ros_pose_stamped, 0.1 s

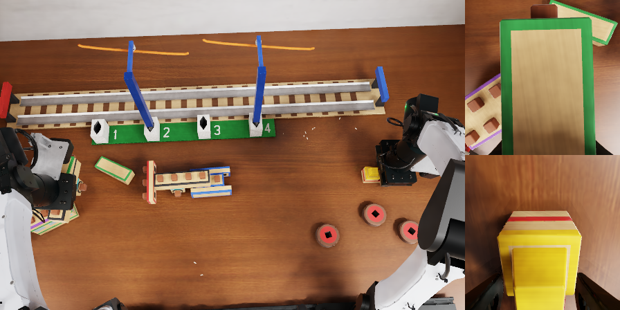R 319 -353 17, -1 1 -100, -100 4 1, 51. L 267 355 150, 28 1 -96, -10 -99 -4, 31. Camera 29 22 899, 37 -1 -93, -4 -100 0
right_pose: {position: {x: 0.3192, y: -0.3528, z: 0.0168}, orientation: {x: -0.693, y: 0.721, z: 0.006, w: 0.002}}
right_gripper: {position: 0.0512}
left_pose: {position: {x: 0.2674, y: 0.3552, z: 0.1500}, orientation: {x: -0.988, y: 0.053, z: -0.143, w: 0.013}}
left_gripper: {position: 0.0315}

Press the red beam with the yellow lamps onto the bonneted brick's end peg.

right_gripper: {position: 0.0469}
left_pose: {position: {x: 0.2674, y: 0.3551, z: 0.1500}, orientation: {x: -0.988, y: 0.054, z: -0.143, w: 0.012}}
left_gripper: {position: 0.0000}
